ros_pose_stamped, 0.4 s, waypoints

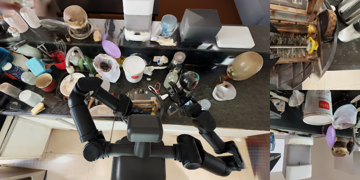R 402 -183 320, 81 56 -14, 10 9 99, 65. L 263 -18 83, 26 -48 -83, -96 -6 -27, 33. Camera -9 36 1147, 41 1 -91, 4 -100 1
right_pose: {position: {x: 0.4023, y: -0.1829, z: 0.3200}, orientation: {x: 0.345, y: 0.671, z: 0.579, w: 0.310}}
right_gripper: {position: 0.0654}
left_pose: {position: {x: 0.2631, y: -0.0183, z: 0.0835}, orientation: {x: 0.673, y: -0.681, z: 0.277, w: 0.080}}
left_gripper: {position: 0.0327}

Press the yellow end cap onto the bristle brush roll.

right_pose: {position: {x: 0.4022, y: -0.1828, z: 0.3195}, orientation: {x: 0.349, y: 0.668, z: 0.577, w: 0.314}}
right_gripper: {position: 0.0663}
left_pose: {position: {x: 0.2633, y: -0.0183, z: 0.0767}, orientation: {x: 0.673, y: -0.681, z: 0.277, w: 0.079}}
left_gripper: {position: 0.0000}
